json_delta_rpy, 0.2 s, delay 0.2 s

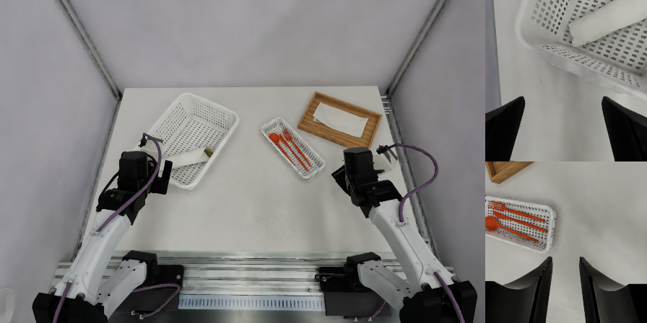R 278 -280 161, 67 -23 -71, -64 -66 -39, 29. L 273 318 167, 75 14 -64, -7 -95 -30, 85. Camera -129 -3 983, 48 3 -87, 2 -100 -3

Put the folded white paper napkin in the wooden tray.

{"done": true}
